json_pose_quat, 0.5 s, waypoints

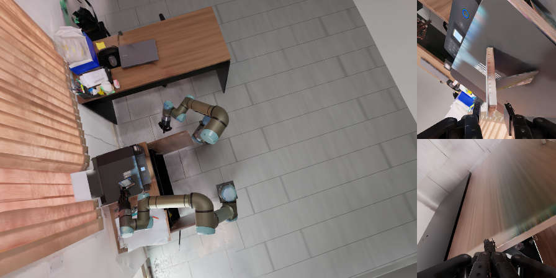R 402 -334 4, 37 41 -83, -74 67 0, 0. L 721 80 290, 17 -83 -54, 75 46 -47, 33. Camera 129 156 1727, -5 -19 -98, -97 25 0
{"right": {"position": [0.402, -0.334, 0.004], "rotation": [0.265, -0.388, 0.875, 0.118], "gripper": 0.000}, "left": {"position": [0.721, 0.080, 0.290], "rotation": [0.267, 0.332, 0.811, -0.400], "gripper": 0.033}}

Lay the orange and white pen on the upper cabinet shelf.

{"left": {"position": [0.722, 0.092, 0.304], "rotation": [0.268, 0.333, 0.812, -0.398], "gripper": 0.032}}
